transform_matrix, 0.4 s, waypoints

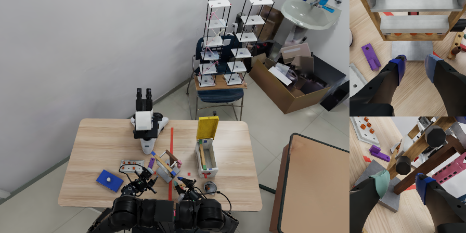R 218 -34 115, 66 75 -1, 52 -45 73, 33. L 236 88 141, 60 -56 -57, -68 -74 1, 24. Camera -104 -26 1325, 52 1 -85, 3 -100 1
right matrix: -0.540 0.517 0.664 0.218 0.492 -0.446 0.748 -0.034 0.683 0.731 -0.014 0.115; gripper: 0.033
left matrix: 0.426 -0.678 0.599 0.236 -0.384 -0.735 -0.558 0.088 0.819 0.008 -0.574 0.141; gripper: 0.024

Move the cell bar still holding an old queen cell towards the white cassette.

right matrix: -0.544 0.513 0.664 0.212 0.492 -0.446 0.748 -0.040 0.680 0.733 -0.010 0.116; gripper: 0.034
left matrix: 0.426 -0.678 0.599 0.236 -0.385 -0.735 -0.558 0.088 0.819 0.007 -0.574 0.141
